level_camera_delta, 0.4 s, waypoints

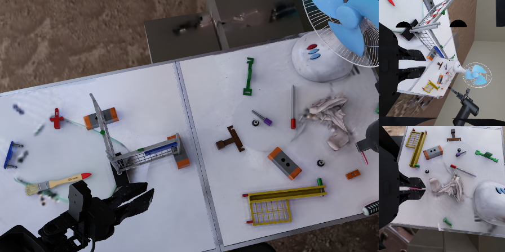R 474 1044 312, -19 98 2, 93 17 32, 5. L -107 977 175, 68 53 52, 71 -29 -64, 20. Camera 1112, 0 94 34, 100 0 0

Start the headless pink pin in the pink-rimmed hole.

R396435494509481550495 L635453563506464477501
